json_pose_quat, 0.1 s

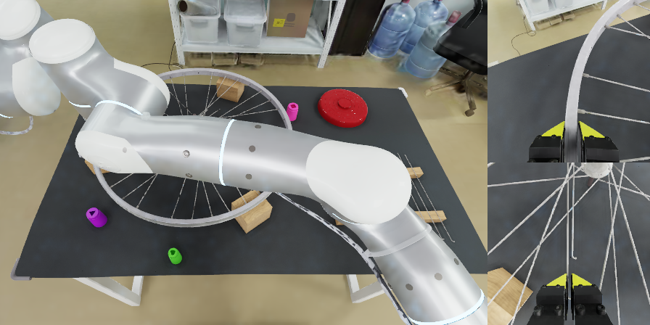R 592 273 88, 7 -6 -100, -66 -75 0, 4. L 797 388 84, 32 -13 -94, -39 -92 0, 14. Camera 150 15 722, 56 -4 -83, -1 -100 4
{"right": {"position": [0.592, 0.273, 0.088], "rotation": [0.014, 0.935, -0.351, 0.041], "gripper": 0.004}, "left": {"position": [0.797, 0.388, 0.084], "rotation": [0.035, 0.965, -0.194, 0.171], "gripper": 0.014}}

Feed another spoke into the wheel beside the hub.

{"right": {"position": [0.601, 0.264, 0.088], "rotation": [0.010, 0.934, -0.355, 0.034], "gripper": 0.000}, "left": {"rotation": [0.035, 0.965, -0.193, 0.171], "gripper": 0.000}}
